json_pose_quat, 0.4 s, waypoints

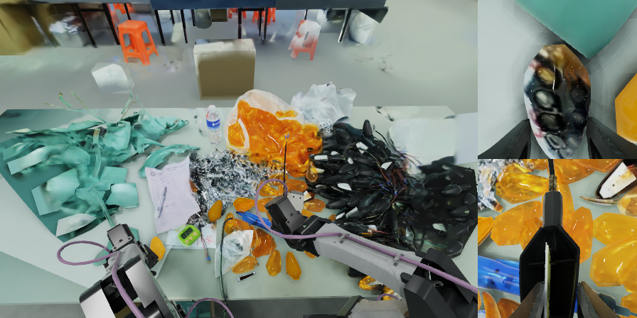R 304 -94 125, 66 -10 -74, -22 -97 -7, 20. L 177 386 23, 16 21 -97, 80 -60 0, 37. Camera -62 75 827, 67 -2 -74, -2 -100 0
{"right": {"position": [0.304, -0.094, 0.125], "rotation": [0.008, 0.925, -0.117, 0.360], "gripper": 0.020}, "left": {"position": [0.177, 0.386, 0.023], "rotation": [0.059, -0.887, -0.443, -0.118], "gripper": 0.037}}

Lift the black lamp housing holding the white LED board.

{"right": {"position": [0.304, -0.047, 0.134], "rotation": [-0.122, 0.922, 0.024, 0.366], "gripper": 0.015}, "left": {"position": [0.172, 0.381, 0.018], "rotation": [0.057, -0.886, -0.447, -0.107], "gripper": 0.048}}
